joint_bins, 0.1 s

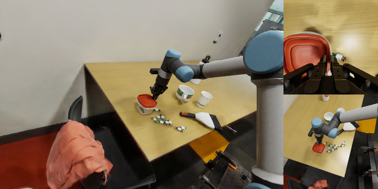R joints -203 -52 91 -129 -90 -7, 666 -141 100, 0 0 -100, -28 -96 0, 7. Camera 296 644 661, 42 -71 -56, -71 -64 29

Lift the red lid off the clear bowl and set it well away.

127 126 128 129 128 127 0
